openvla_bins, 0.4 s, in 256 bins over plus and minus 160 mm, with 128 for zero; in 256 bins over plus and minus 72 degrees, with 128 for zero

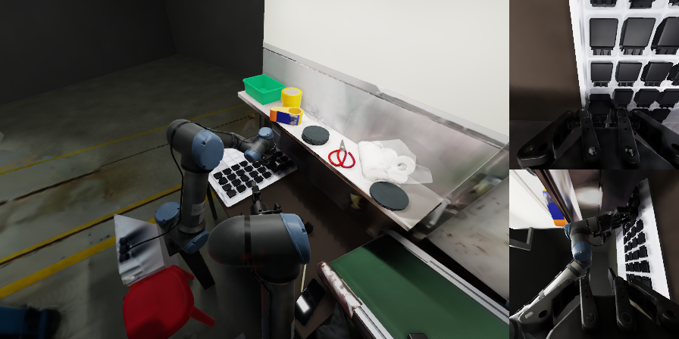R -3 81 931, -17 -72 67, 0 68 73, 39. L 122 -13 1250, 21 57 79, -58 -58 57, 43. Camera 972, 0 -70 -71

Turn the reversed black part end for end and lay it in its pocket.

128 128 128 128 128 128 115 128 128 127 128 128 128 8
